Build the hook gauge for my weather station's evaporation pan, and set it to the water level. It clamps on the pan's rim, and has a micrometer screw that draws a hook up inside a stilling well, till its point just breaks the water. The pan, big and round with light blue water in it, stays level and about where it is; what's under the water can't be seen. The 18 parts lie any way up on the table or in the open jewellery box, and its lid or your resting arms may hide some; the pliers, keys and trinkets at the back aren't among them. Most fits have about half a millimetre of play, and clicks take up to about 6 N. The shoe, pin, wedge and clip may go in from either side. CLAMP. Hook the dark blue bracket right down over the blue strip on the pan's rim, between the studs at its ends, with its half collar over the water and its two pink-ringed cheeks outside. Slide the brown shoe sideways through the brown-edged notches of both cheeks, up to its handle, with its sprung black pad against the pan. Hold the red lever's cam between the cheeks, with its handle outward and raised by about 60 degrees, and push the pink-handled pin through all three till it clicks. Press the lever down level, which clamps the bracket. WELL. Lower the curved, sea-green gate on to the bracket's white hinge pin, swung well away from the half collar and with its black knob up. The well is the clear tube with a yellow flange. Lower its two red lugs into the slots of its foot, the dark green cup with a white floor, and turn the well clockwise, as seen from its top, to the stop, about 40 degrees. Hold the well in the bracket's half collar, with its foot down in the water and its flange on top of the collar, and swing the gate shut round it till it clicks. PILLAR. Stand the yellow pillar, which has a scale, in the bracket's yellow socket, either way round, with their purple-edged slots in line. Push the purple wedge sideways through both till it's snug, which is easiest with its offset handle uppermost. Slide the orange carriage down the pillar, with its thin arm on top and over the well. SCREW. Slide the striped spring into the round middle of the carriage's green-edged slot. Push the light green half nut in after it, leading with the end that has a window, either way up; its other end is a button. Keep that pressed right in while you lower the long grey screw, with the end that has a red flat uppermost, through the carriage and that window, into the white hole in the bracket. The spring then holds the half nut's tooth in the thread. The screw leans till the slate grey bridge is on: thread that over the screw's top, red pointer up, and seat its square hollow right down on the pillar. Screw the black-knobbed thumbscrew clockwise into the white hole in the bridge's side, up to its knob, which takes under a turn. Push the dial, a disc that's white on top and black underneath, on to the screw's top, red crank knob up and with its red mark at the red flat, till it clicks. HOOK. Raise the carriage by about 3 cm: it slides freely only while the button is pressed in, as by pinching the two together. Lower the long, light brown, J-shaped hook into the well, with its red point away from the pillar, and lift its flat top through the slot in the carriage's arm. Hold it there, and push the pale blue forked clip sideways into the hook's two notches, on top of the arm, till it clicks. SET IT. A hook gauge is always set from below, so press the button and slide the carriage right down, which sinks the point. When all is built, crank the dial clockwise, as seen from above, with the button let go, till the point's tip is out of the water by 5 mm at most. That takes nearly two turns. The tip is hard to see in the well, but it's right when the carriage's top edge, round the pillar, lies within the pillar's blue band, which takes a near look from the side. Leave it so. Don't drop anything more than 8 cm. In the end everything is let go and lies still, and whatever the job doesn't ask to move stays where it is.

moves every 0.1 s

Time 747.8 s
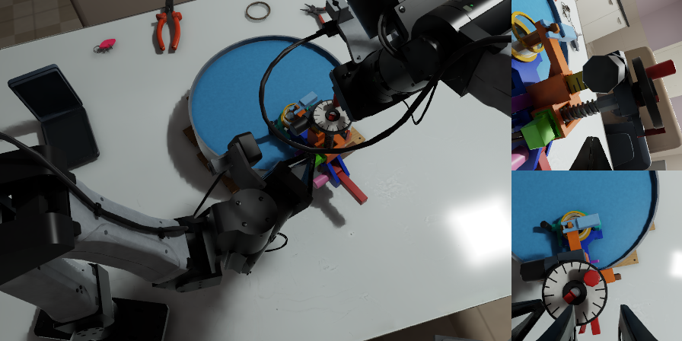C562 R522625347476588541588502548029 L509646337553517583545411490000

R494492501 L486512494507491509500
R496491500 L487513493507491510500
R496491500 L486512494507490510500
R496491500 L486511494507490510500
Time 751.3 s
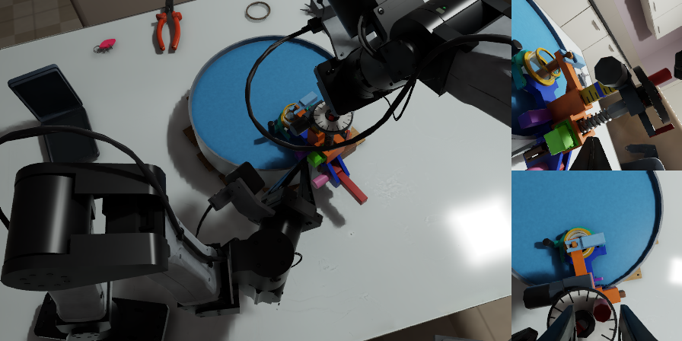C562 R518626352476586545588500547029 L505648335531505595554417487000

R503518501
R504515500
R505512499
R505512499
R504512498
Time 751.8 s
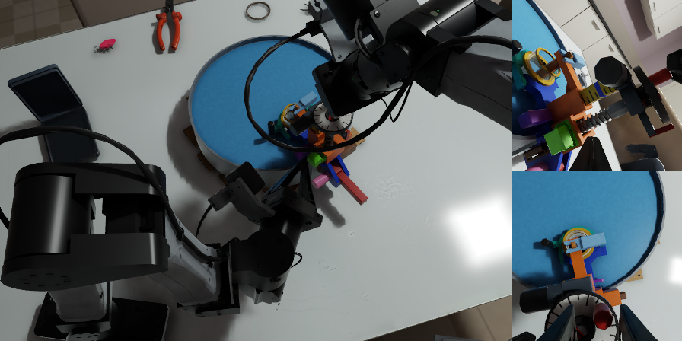C562 R517628352476586544588500547029 L505648335531505595554417487000

R504511498
R504508499
R503504500
R502502501
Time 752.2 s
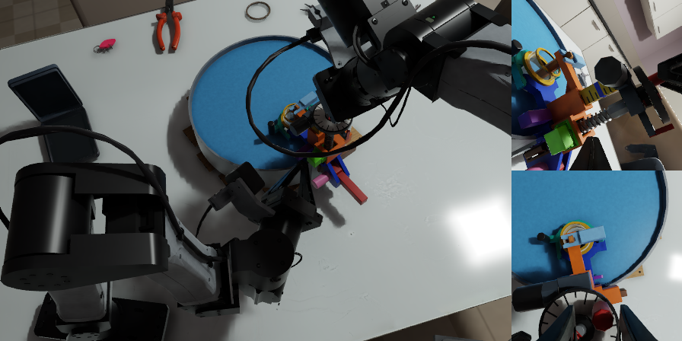C562 R518631351477587543588500547029 L505648335531505595554417487000

R502501501
hold
hold
hold
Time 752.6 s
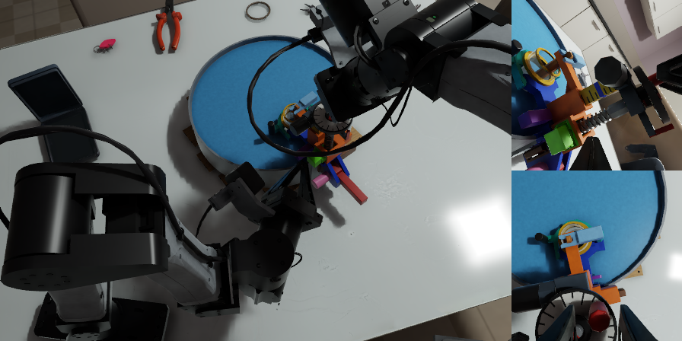C562 R518631351477587543588500547029 L505648335531505595554417487000

R500500500500500500495
R500500500500499500495
R500500500500499500490
R500499500500500500490
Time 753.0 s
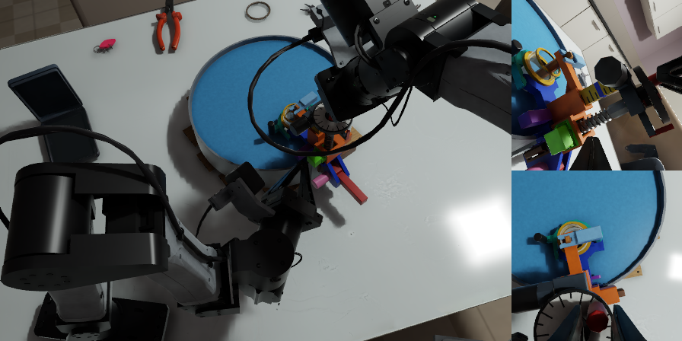C562 R518631352477587543588500547020 L505648335531505595554417487000

R500500499500500500490
R500499499500500500492
R499499499500500500494
R499499499500500500494
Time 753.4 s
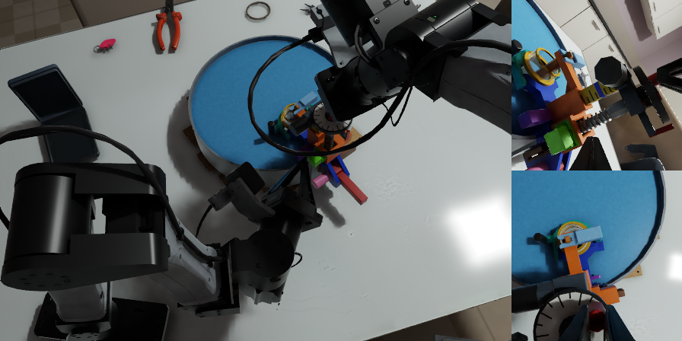C562 R518631352477587543588500547012 L505648335531505595554417487000

R499499499500500500495
R499499499500500501495
R499499499500500501505
R499500499
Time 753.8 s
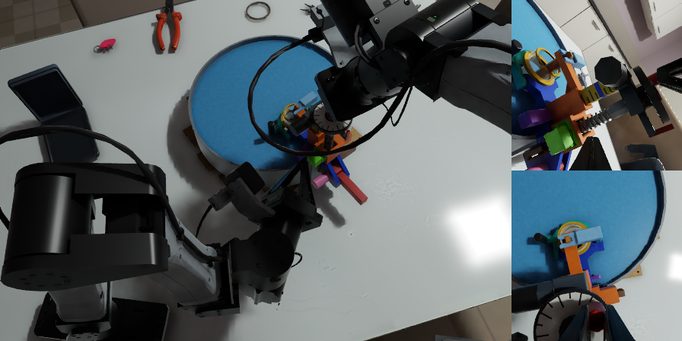C562 R518631352477587543588500547012 L505648335531505595554417487000

R500499500
hold
R504499498
R509499497
R511499492
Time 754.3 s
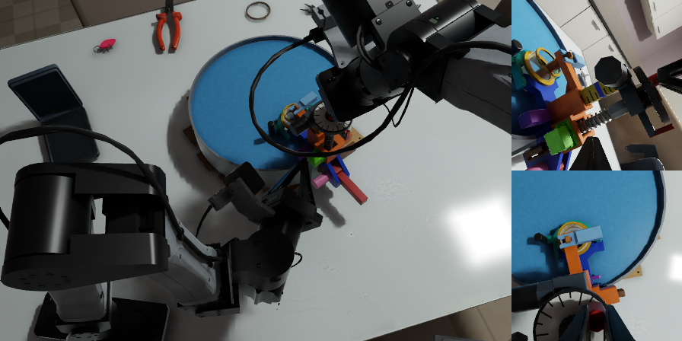C562 R519631351477587543588501547012 L505648335531505595554417487000

R512499488
R509499485
R507499483
R502499483
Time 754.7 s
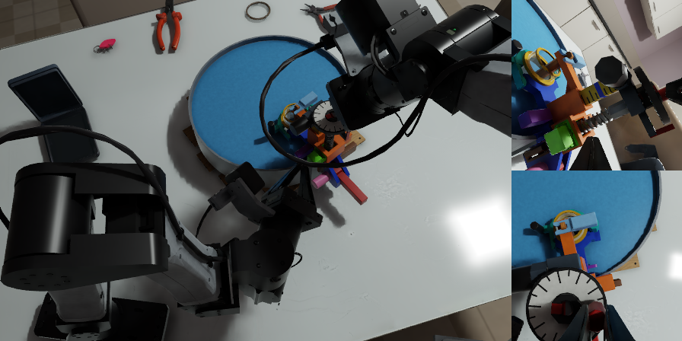C562 R522631348477587543589501546012 L505648335531505595554417487000

R499499482
R495499482
R492499482
R489499484
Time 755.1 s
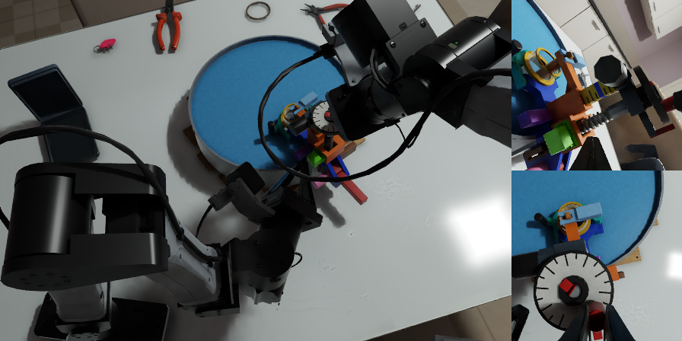C562 R521631345478587545589499546012 L505648335531505595554417487000

R486499485
R483499487
R482499492
R482499497
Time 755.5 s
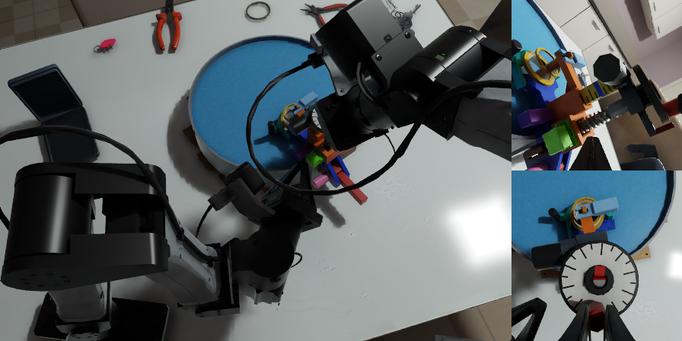C562 R517631342478587544589499546012 L505648335531505595554417487000

R481499502
R485499502
R486499505
R487499507
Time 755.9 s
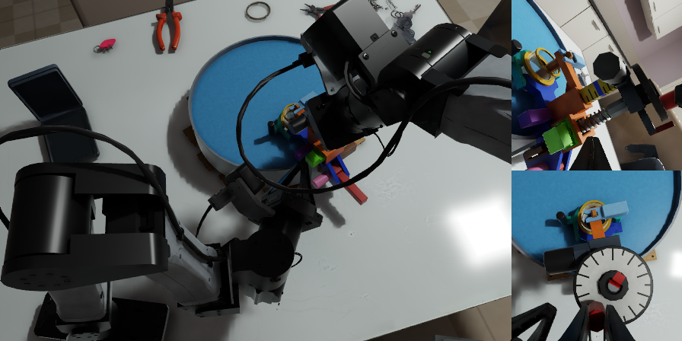C562 R515631342477587543589500546012 L505648335531505595554417487000

R486499508
R488499510
R490499512
R490499514
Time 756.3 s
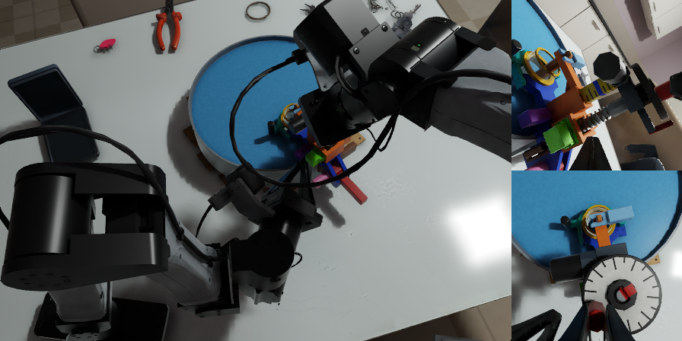C562 R513631343477588542588500547012 L505648335531505595554417487000

R491499512
R492499510
R493499508
R494499508
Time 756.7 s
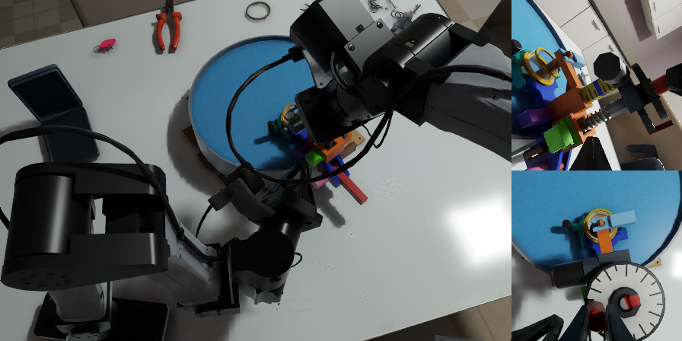C562 R512631344477588542588500547012 L505648335531505595554417487000

R494499508
R496499506
R497499504
R498499503
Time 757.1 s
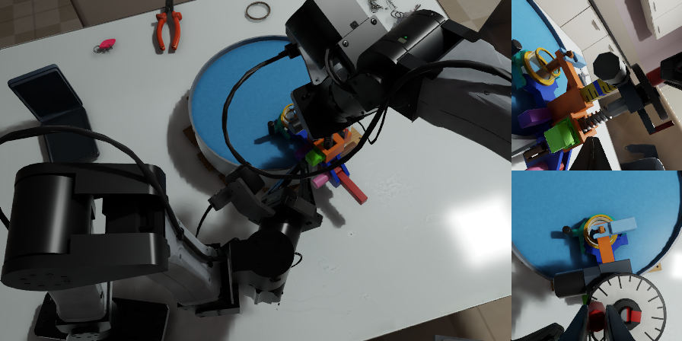C562 R511631346478587543588500547012 L505648335531505595554417487000

R499499501
hold
hold
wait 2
R500499504
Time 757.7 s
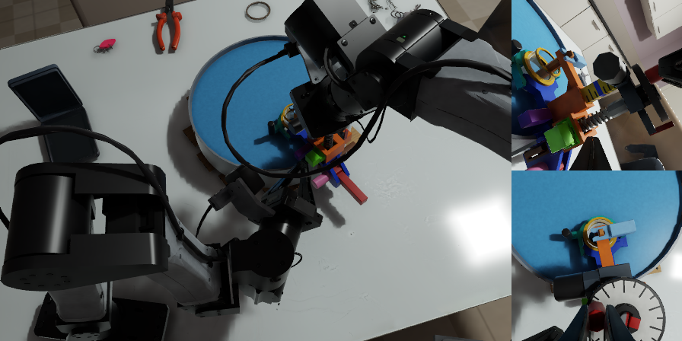C562 R511631346478587543589500546012 L505648335531505595554417487000

R501499509
R503499513
R505499514
R509499514
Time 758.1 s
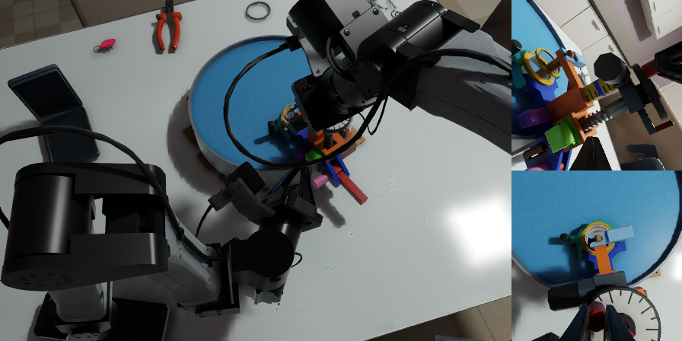C562 R511631349476588542588501548012 L505648335531505595554417487000

R512499514
R515499512
R518499511502501498500
R522499509503502497500
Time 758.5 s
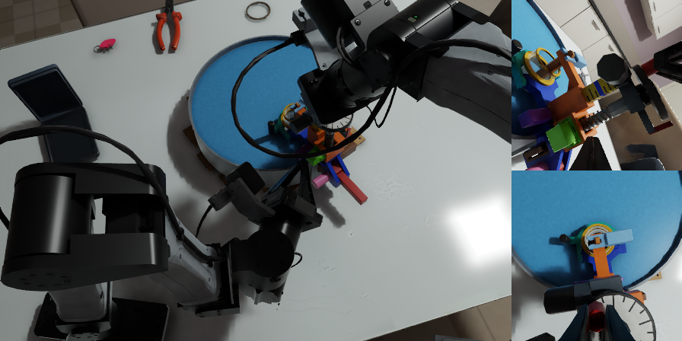C562 R512631350472588539586505550012 L505648335531505595554417487000

R526500507503504497500
R529500503503505496500
R532500499503505495500
R532500494503505494500
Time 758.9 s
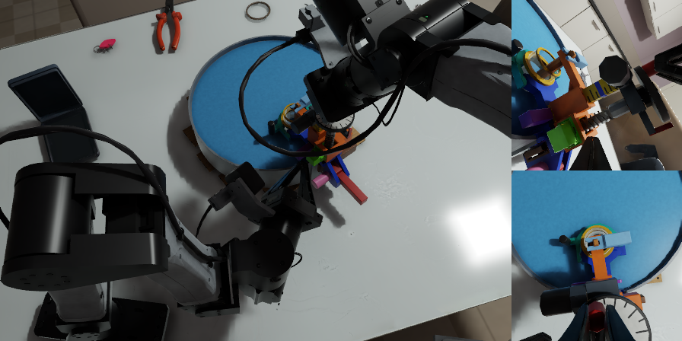C562 R513630350470587539585507552012 L505648335531505595554417487000

R532500490503506494500
R531500487502506493500
R530500483502506492500
R529500485502506492500
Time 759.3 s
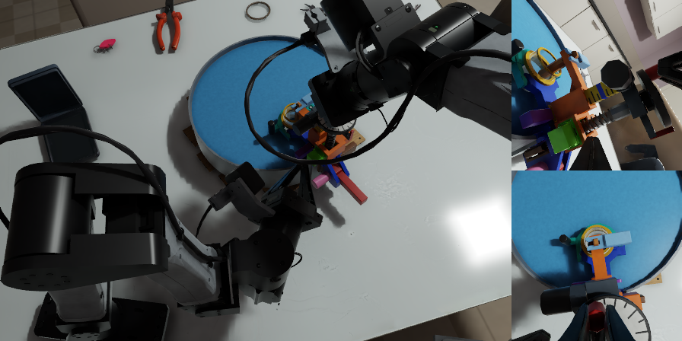C562 R514630349468585541585507552012 L505648335531505595554417487000

R527500483501506492500
R526500481501506492500
R525500480500506491500
R525501482500507491500
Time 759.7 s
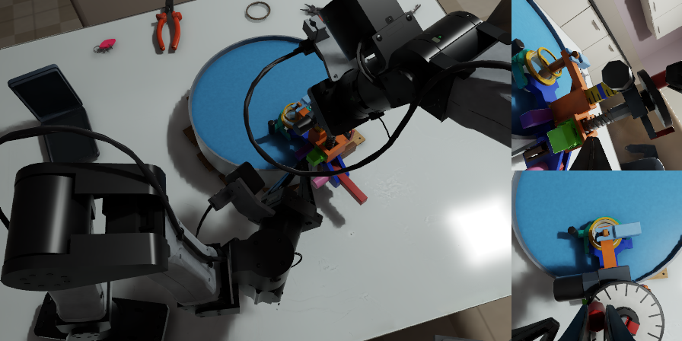C562 R514630345467586540584508553012 L505648335531505595554417487000

R524501486501508491500
R521501490503508492500
R519502492503507493500
R518501493502506493500
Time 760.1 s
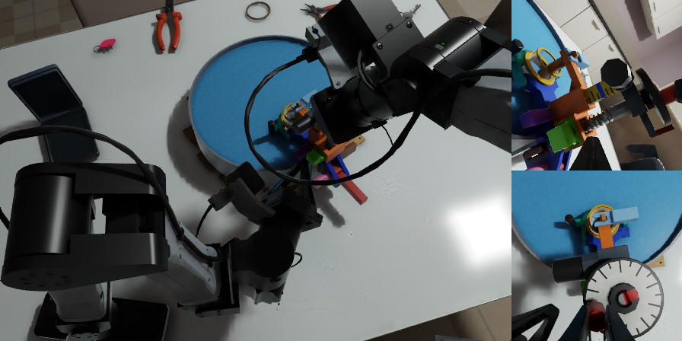C562 R515630343470587540586506551012 L505648335531505595554417487000

R517501494502505494500
R517501495502505494500
R516501495502505494500
R516501495502505494500
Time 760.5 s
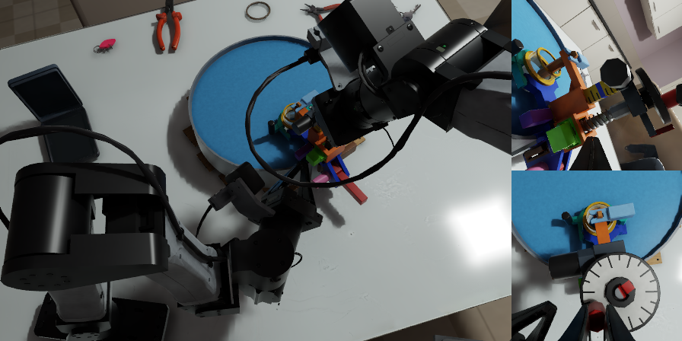C562 R516630342473587541587504550012 L505648335531505595554417487000

R514501497502504495500
R509501499501502497500
R504501499
hold
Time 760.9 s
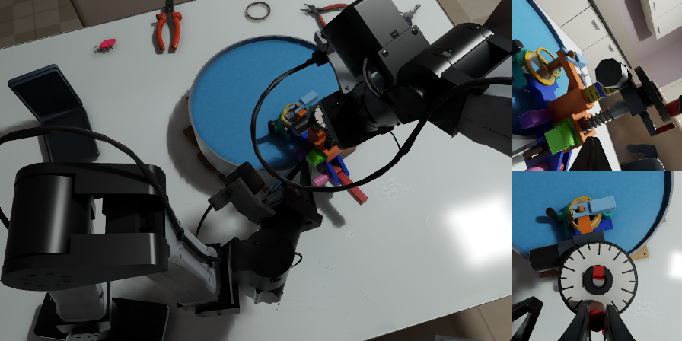C562 R519630342477587544588500547012 L505648335531505595554417487000

R500500498
R500500498
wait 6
R494500497
R489500495
R484500496
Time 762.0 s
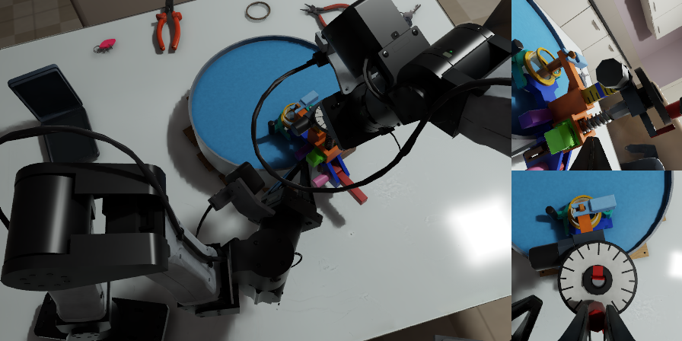C562 R519630342477587543588500547012 L505648335531505595554417487000

R481499499
R479499503
R475499507
R476499512
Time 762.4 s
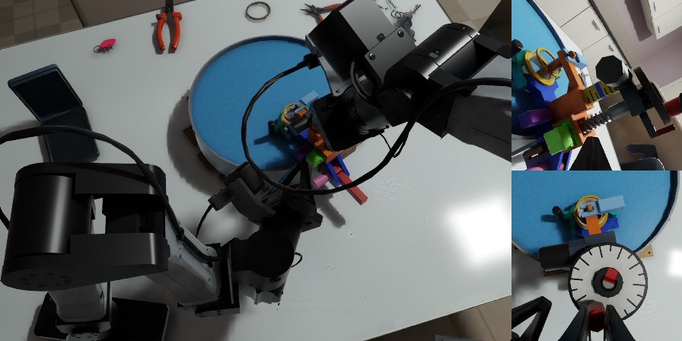C562 R516630341478588543588499547012 L505648335531505595554417487000

R479499516
R482499519
R485499522
R489499524
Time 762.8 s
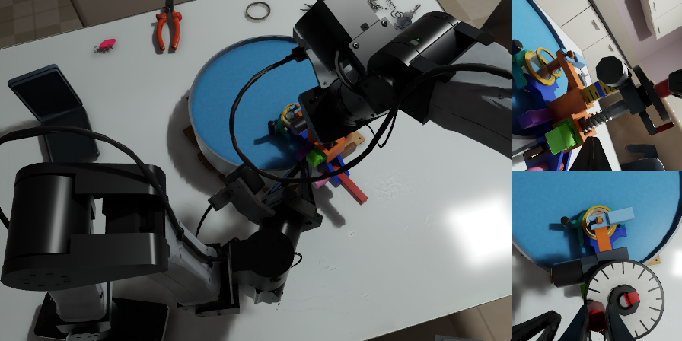C562 R513630344477588541588501548012 L505648335531505595554417487000

R494499525
R500499526
R504499527503501500500
R504499525504502499500
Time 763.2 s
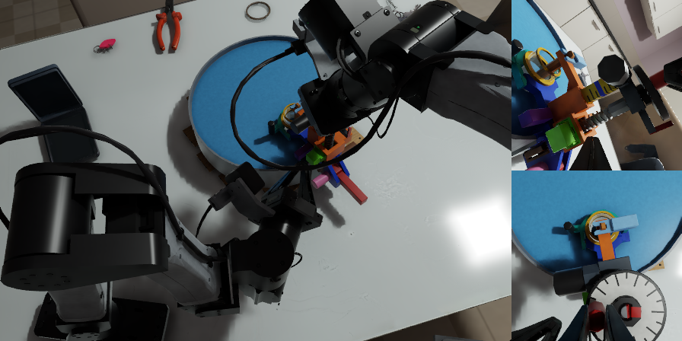C562 R512630346474588539587504549012 L505648335531505595554417487000

R507500524505502498500
R511500525505503497500
R513500526505504497500
R516500525505505497500
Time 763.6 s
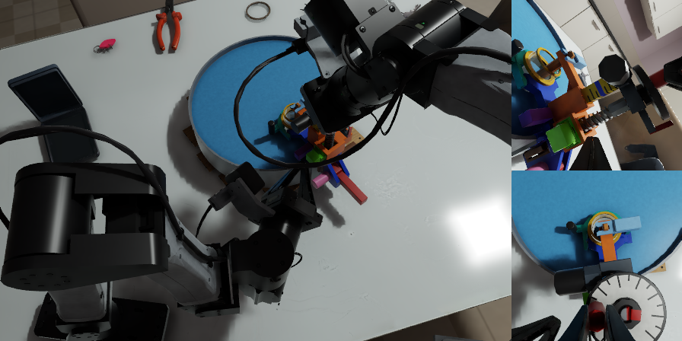C562 R513630346471588537585506552012 L505648335531505595554417487000

R519500524505506497500
R521500523506507496500
R522501523506508496500
R522501522506508495500
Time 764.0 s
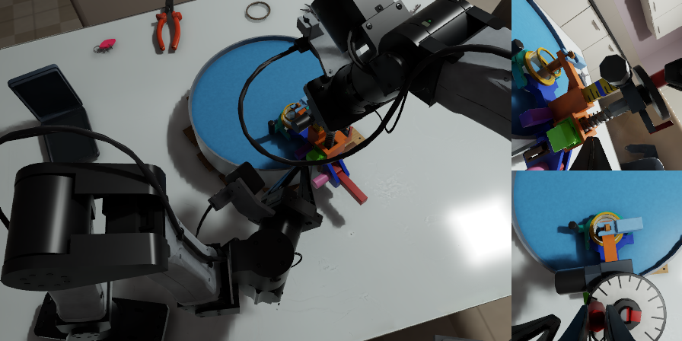C562 R513630346469588536584507554012 L505648335531505595554417487000

R522501522506509494500
R521501522506509494500
R521501523506509494500
R521501523506509494500
R521501522506509494500
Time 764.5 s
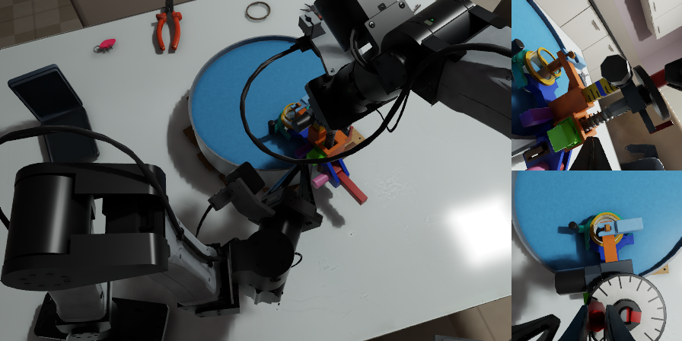C562 R513630346468588535584509554012 L505648335531505595554417487000

R520501521506509494500
R520501521506509493500
R520501521506509493500
R520501521507509493500
R520501521507509493500
R520501521506509493500
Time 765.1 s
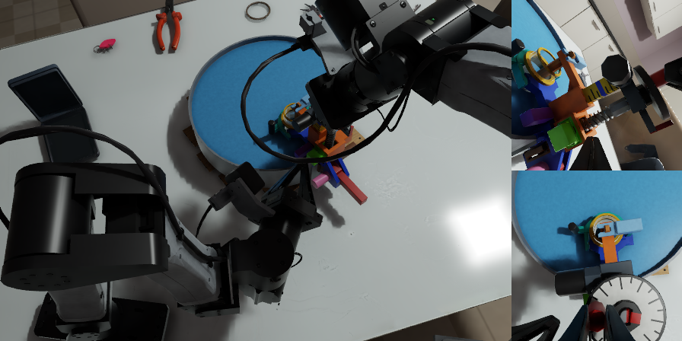C562 R513630347468588536584509554012 L505648335531505595554417487000

R520501520506508493500
R520501520506508493500
R520501520506508493500
R520501520506509493500
R520501520506508493500
R500500500500500500500
hold
hold
hold
hold
R500500500
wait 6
R497501500502503498500
R494501500504505496500
R494501500504505495500
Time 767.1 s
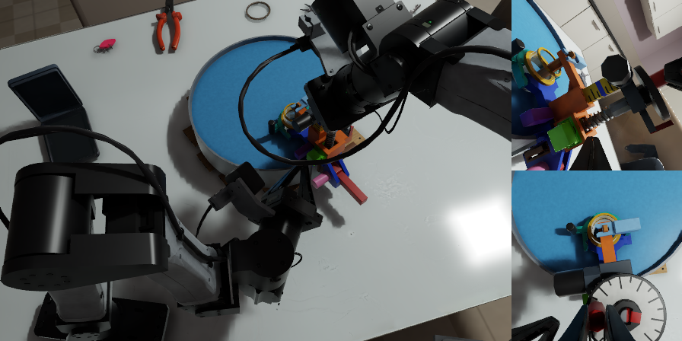C562 R513630346471588538585507552012 L505648335531505595554417487000

R493501499504505495500
R492501498504505496500
R494501496504503497500
R496501494503502497500
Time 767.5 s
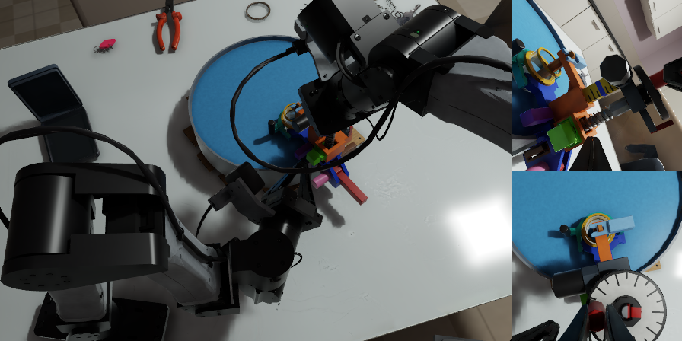C562 R513630346476588542588502547012 L505648335531505595554417487000

R497501493
R496501495
R496501496
R495501496
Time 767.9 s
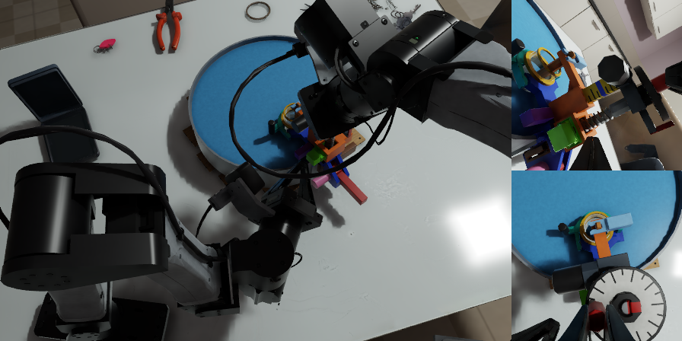C562 R513630345477587543589501545012 L505648335531505595554417487000

R495501496
R495501496
R496501497
R497500498
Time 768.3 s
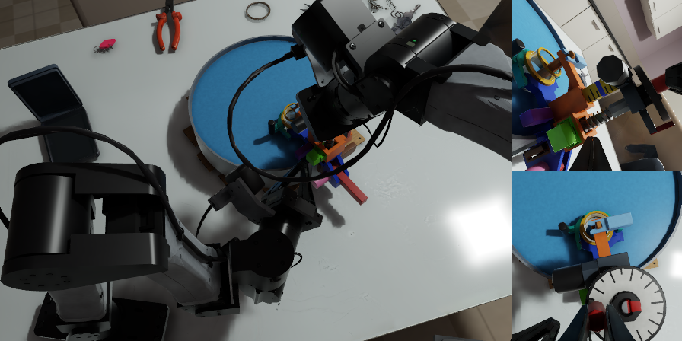C562 R513630345478587544589500546012 L505648335531505595554417487000

R497500499
R497500499
R497500499
R497500499
R497500499
R498500499
R498500499
R498500499
R498500499
R498500499
R498500499
R496500503
R494500508
R495500512
R496500517
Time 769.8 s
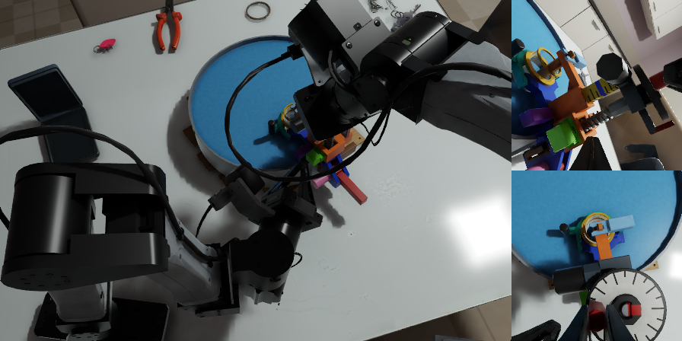C562 R512630345478587543588499547012 L505648335531505595554417487000

R500500519
R502500521
R506500522
R510500522
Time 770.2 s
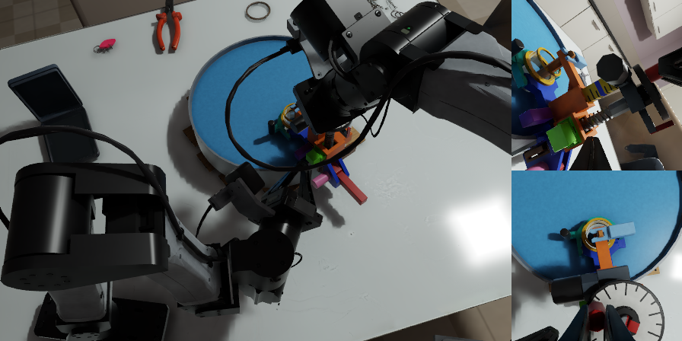C562 R512630348476588542587501549012 L505648335531505595554417487000

R515500520
R518500518
R522500516502503499500
R526501514502504498500
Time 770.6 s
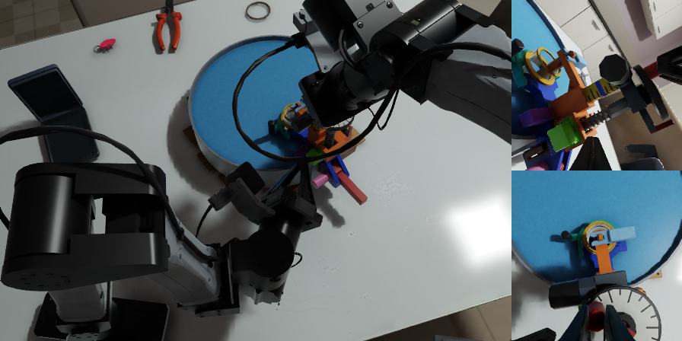C562 R512630349472588539586505551012 L505648335531505595554417487000

R530501510503505497500
R533501506503505496500
R533501502503506495500
R533502499503507494500
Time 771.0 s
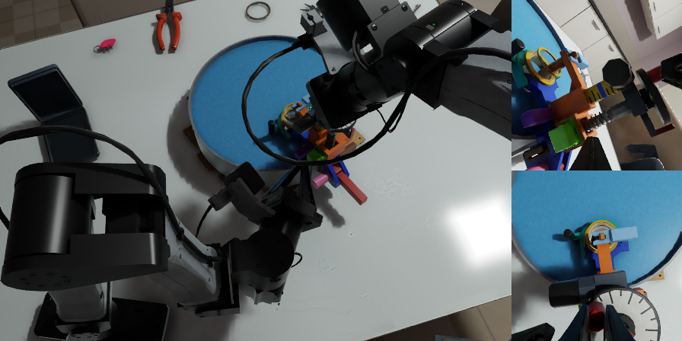C562 R513630348468586539584507553012 L505648335531505595554417487000

R532501497503508493500
R531501497502508493500
R530501499503509492500
R528501500503509492500
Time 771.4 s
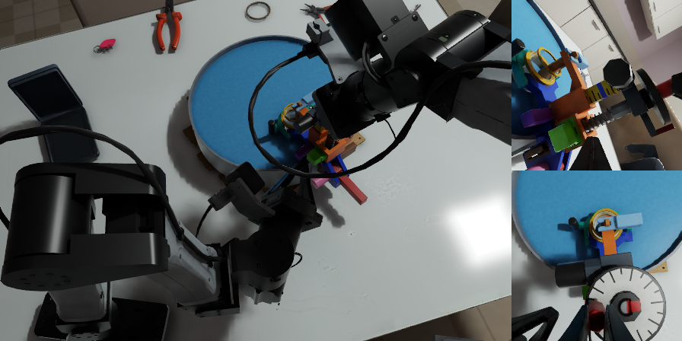C562 R515630344467587538584508554012 L505648335531505595554417487000

R526501501503509492500
R521502502503509493500
R518501503503508494500
R516501504503508495500
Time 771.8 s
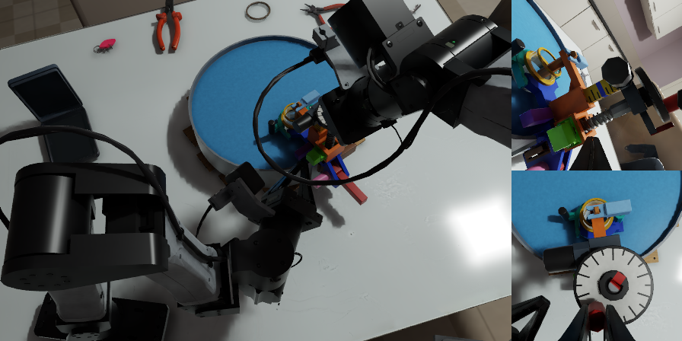C562 R518630343471587539585504553012 L505648335531505595554417487000

R514501504503507496500
R513501504502506497500
R512501504502505497500
R510501504502505498500
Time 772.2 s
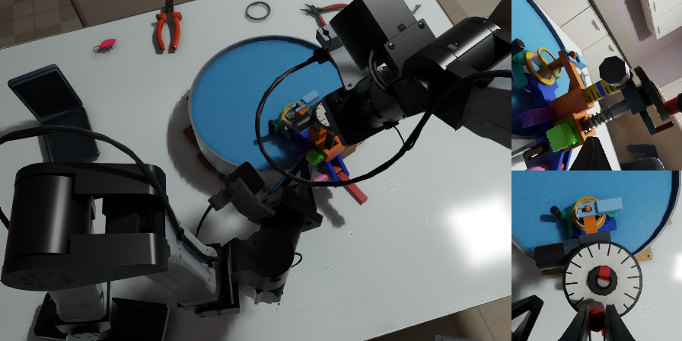C562 R519630343474587541587502550012 L505648335531505595554417487000

R508501503501504498500
R505501503
R503500502
R502500501
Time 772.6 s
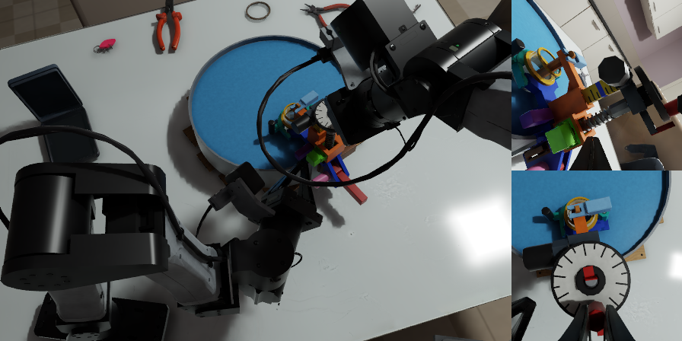C562 R521630343476587543588500548012 L505648335531505595554417487000

R502500501
R502500501
hold
hold
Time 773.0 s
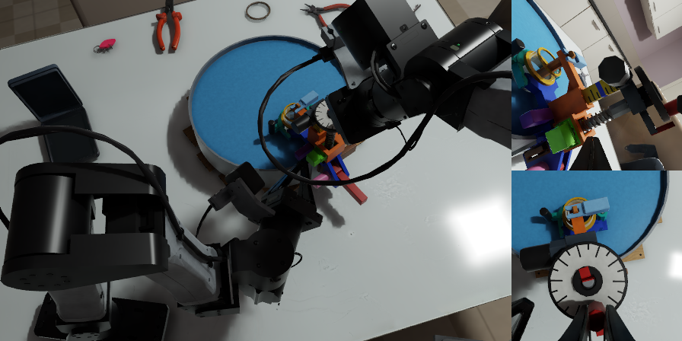C562 R521630344477587543588500548012 L505648335531505595554417487000

hold
hold
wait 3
R495500496
R491500493
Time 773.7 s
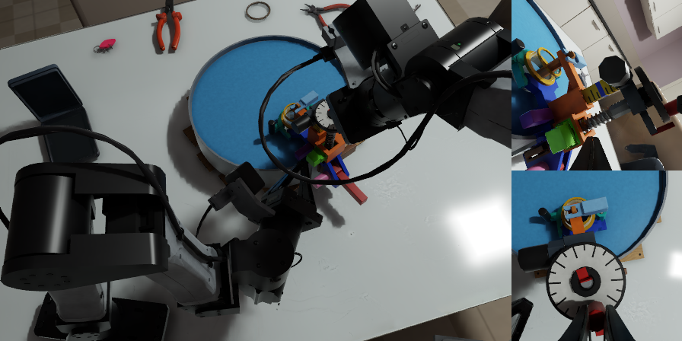C562 R521630344477587543588500547012 L505648335531505595554417487000

R486500491
R483500491
R479499493
R476500495
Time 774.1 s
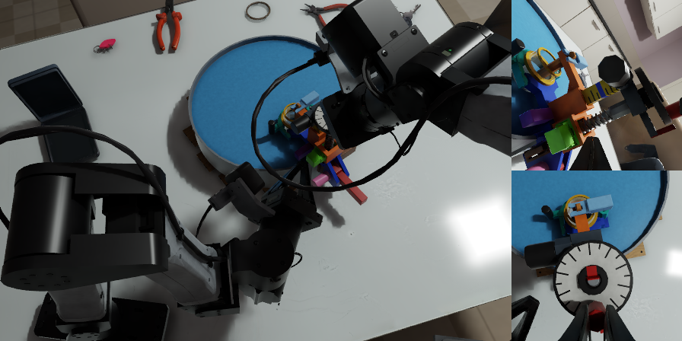C562 R519630342479587544589498546012 L505648335531505595554417487000

R474500501
R473500504
R476500509500499503500
R479500513501499503500
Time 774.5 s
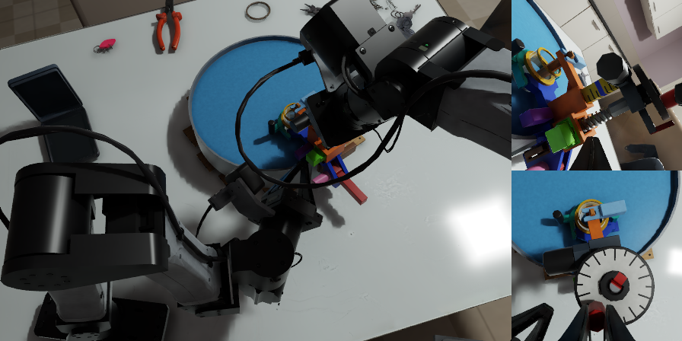C562 R515630343479588542589499546012 L505648335531505595554417487000

R483500517
R486500519
R490500522
R496500523
